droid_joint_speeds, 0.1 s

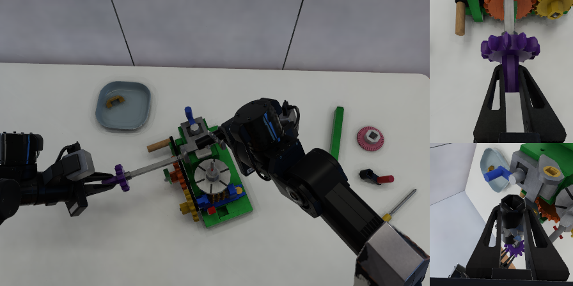R joints 43 114 -120 47 -3 97, 365 -7 216, 56 46 -69, -58 -38 -72, 21. L joints 0 90 -66 39 -44 58, 288 224 138, 30 -72 -63, -92 -38 0, 16. Camera 71 4 894, 38 1 -93, 3 -100 0

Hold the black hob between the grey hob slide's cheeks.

[0.00, 0.01, 0.09, -0.09, 0.03, 0.11, 1.00, 0.00, 0.00, 0.00, 0.00, 0.00, 0.00, 1.00]
